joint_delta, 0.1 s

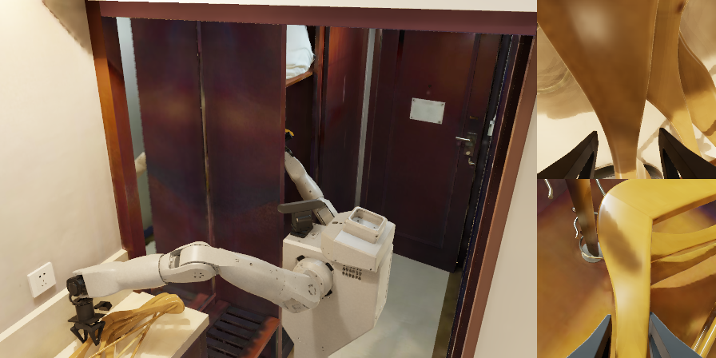R joints -46 -57 -4 69 -93 -3 -20, 686 -830 331, 79 -54 29, -12 -60 -79, 27. L joints -37 140 -4 -62 45 -10 82, 574 676 55, -21 16 -96, -97 -15 18, 48. Torso joints -310. Base. Head -43 18. Camera -535 1447 1196, 43 -80 -40, -88 -48 0

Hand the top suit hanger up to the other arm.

R468524512471514499527473 L500500501500500500498456 B500500500
